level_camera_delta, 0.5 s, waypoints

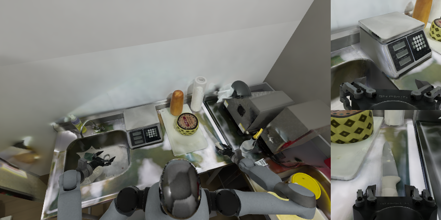R 436 1220 582, -34 54 77, 92 0 40, 60. L -411 1017 431, 35 57 74, 91 -2 -41, 102. Camera 1232, -2 78 63, 100 2 0

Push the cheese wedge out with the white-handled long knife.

R501502499500500500440
